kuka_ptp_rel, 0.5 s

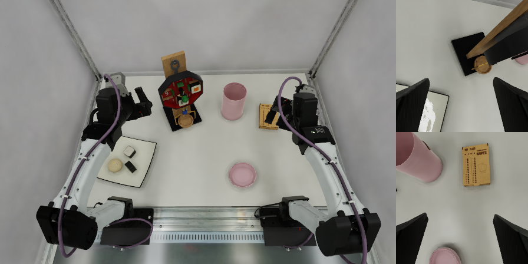R joints 4 61 56 -32 4 19, 314 -278 231, 81 -2 -58, -19 -96 -22, 86. L joints -9 64 60 -23 0 -17, 348 243 273, 87 -14 -46, -1 -96 28, 87. Camera -160 2 970, 49 3 -87, 0 -100 -3

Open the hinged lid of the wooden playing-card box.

R: PTP_REL {A1 -3.86, A2 1.53, A3 -12.21, A4 14.22, A5 -2.47, A6 15.31}
R: GRIP(30.3)
L: PTP_REL {A1 -18.63, A2 2.77, A3 -15.11, A4 21.59, A5 -24.05, A6 -0.63}
L: GRIP(39.9)
